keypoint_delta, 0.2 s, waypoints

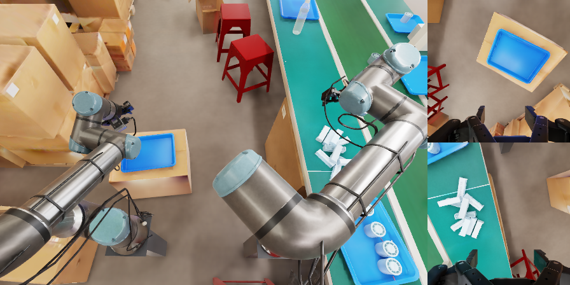R 468 644 538, 3 95 30, -97 -4 23, 88. L -387 797 597, -3 87 49, -82 26 -50, 66. Camera 1015, 2 86 50, 100 -2 0

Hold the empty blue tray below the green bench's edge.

R560526528499505469505506491 L503612518522504493473492510
